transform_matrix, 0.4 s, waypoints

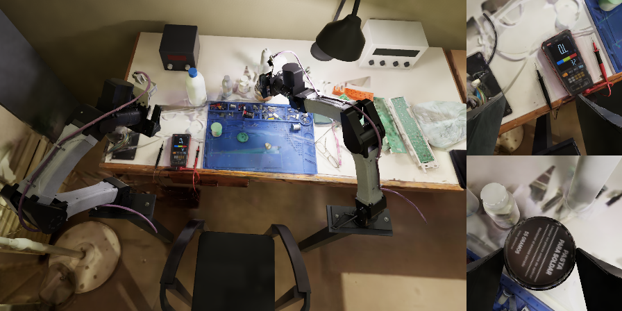R 519 -79 87, 76 51 -40, 56 -83 0, 77. L 224 324 212, 61 -28 -74, -42 -91 0, 75. Camera -238 25 984, 42 2 -91, 6 -100 1
right matrix: 0.335 0.557 0.760 0.519 0.226 -0.830 0.509 -0.079 0.915 0.001 -0.404 0.087; gripper: 0.077
left matrix: 0.671 -0.424 0.608 0.224 -0.315 -0.906 -0.284 0.324 0.671 -0.001 -0.741 0.212; gripper: 0.075

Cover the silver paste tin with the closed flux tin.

right matrix: 0.352 0.558 0.751 0.525 0.241 -0.830 0.504 -0.076 0.905 0.004 -0.426 0.071; gripper: 0.064
left matrix: 0.666 -0.419 0.617 0.224 -0.310 -0.908 -0.282 0.324 0.679 -0.003 -0.734 0.212
